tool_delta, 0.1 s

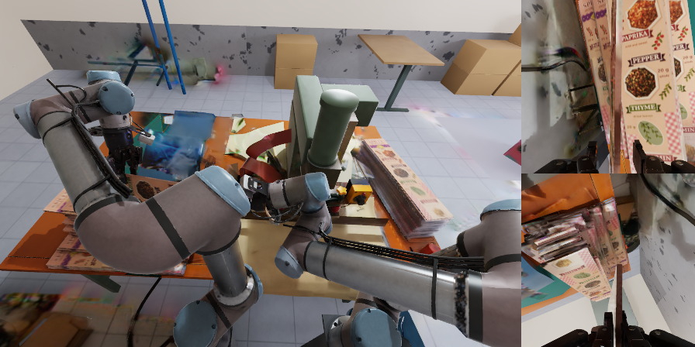R -112 559 382, -90 42 9, -25 -34 -91, 8. L -431 543 481, -2 93 -37, 27 36 89, 40. Camera 920, 1 73 68, 100 -2 0

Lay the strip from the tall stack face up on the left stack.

R500500500500500500492 L500500504500500500499
